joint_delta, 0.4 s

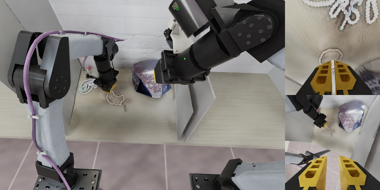R joints 47 77 93 -73 1 33, 211 -37 300, 38 39 -84, 29 -91 -29, 23. L joints -12 117 87 -60 0 -79, 375 178 45, 0 0 -100, 92 -40 0, 3. Camera -70 17 583, 61 1 -79, 3 -100 2

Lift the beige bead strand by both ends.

R532515379636499508499 L526507538466500644497
